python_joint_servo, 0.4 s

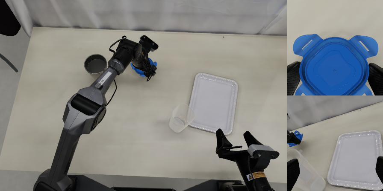R joints 1 10 -10 13 27 5, 180 -269 215, 91 15 -38, 2 -95 -33, 99. L joints -26 143 -127 -6 60 19, 500 29 66, 23 -19 -95, -69 -73 -2, 87. Camera 52 18 912, 34 1 -94, 3 -100 0
right.servo_j([0.024, 0.181, -0.178, 0.226, 0.470, 0.088])
right.gripper.move(0.099)
left.servo_j([-0.447, 2.503, -2.208, -0.107, 1.047, 0.337])
left.gripper.move(0.087)

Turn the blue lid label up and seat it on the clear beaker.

right.servo_j([0.062, 0.271, -0.260, 0.322, 0.555, 0.167])
left.servo_j([-0.465, 2.359, -2.073, 0.016, 0.824, 0.158])
left.gripper.move(0.077)
